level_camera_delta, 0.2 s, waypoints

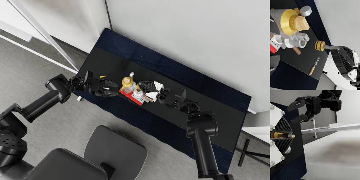R 28 873 253, -79 36 50, 56 7 83, 12. L -122 957 245, 91 41 -4, 4 -19 -98, 43. Camera 1174, -1 97 25, 100 1 0

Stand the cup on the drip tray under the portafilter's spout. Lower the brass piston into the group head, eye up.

R503515495501500493488 L486529487497498510501
